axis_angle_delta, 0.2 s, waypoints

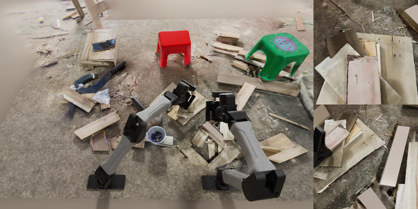R 298 -273 177, 65 2 -76, 2 -100 -2, 74. L 463 -136 63, 52 -48 -70, -67 -74 1, 67. Camera -154 13 986, 55 2 -83, 1 -100 -2

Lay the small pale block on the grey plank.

right position: 0.0 0.0 0.0; rotation: 0.42 -0.11 -0.90 0.1
left position: -1.0 1.0 3.1; rotation: -0.09 -0.06 0.99 0.3; gripper: 6.8
